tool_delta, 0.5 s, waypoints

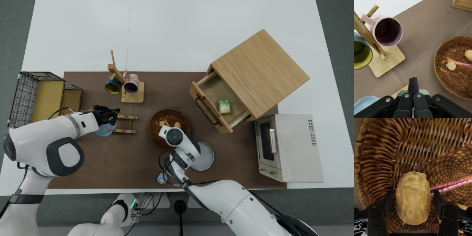R -4 837 5, 0 100 -1, -33 1 95, 64. L -292 591 133, 35 82 46, 80 0 -60, 0. Camera 868, 1 99 16, 100 -1 0

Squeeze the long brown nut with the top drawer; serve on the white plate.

R500498497500501501438 L500500500500500500499
